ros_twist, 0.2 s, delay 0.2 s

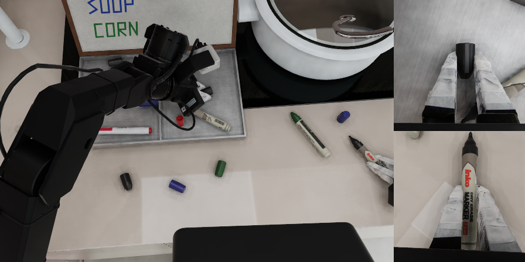R 269 -334 11, 67 49 -56, 58 -81 -2, 16. L 435 12 21, 26 -59 -76, -92 -40 0, 18. Camera 99 39 684, 35 -1 -94, -3 -100 0

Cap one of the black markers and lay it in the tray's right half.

right_twist: {linear: {x: 0.039, y: 0.106, z: 0.104}, angular: {x: 0.02, y: -0.01, z: 0.45}}
right_gripper: {position: 0.000}
left_twist: {linear: {x: -0.019, y: 0.011, z: 0.091}, angular: {x: 0.00, y: 0.00, z: 0.00}}
left_gripper: {position: 0.000}
